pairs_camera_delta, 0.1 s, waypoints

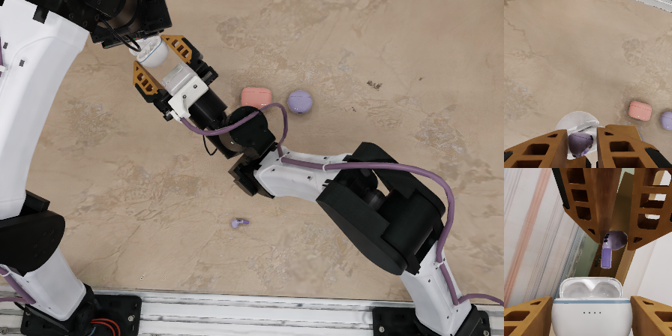R -147 -171 645, -67 -72 -16, 74 -66 -11, 49. L -159 -203 596, -7 -19 98, 96 -27 1, 15. Camera 802, 1 -31 -95

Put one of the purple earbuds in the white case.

R: position x=+0 y=+0 z=+0 rotation rx=-0.2 ry=-0.2 rz=-0.3 grip=-7 | L: position x=+2 y=-2 z=+9 rotation rx=-1.4 ry=-0.5 rz=+0.3 grip=-3
